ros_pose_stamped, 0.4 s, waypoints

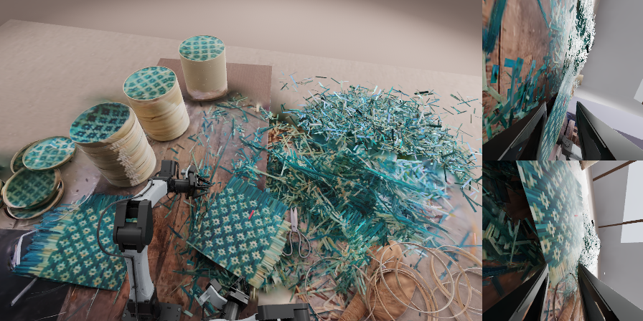R 114 -65 173, 88 -15 -45, 38 -37 85, 43. L 471 111 156, 24 -90 -36, 22 -31 92, 44. Camera -28 -87 1111, 56 6 -82, 11 -99 0
right_pose: {position: {x: 0.1142, y: -0.0649, z: 0.1734}, orientation: {x: 0.727, y: 0.445, z: 0.395, w: 0.343}}
right_gripper: {position: 0.0429}
left_pose: {position: {x: 0.4705, y: 0.1112, z: 0.1555}, orientation: {x: 0.810, y: 0.158, z: 0.036, w: 0.564}}
left_gripper: {position: 0.0439}

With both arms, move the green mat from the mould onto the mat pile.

right_pose: {position: {x: 0.1078, y: -0.0597, z: 0.1340}, orientation: {x: 0.619, y: 0.507, z: 0.425, w: 0.422}}
right_gripper: {position: 0.0418}
left_pose: {position: {x: 0.4971, y: 0.0779, z: 0.1253}, orientation: {x: 0.754, y: 0.168, z: 0.007, w: 0.635}}
left_gripper: {position: 0.0431}
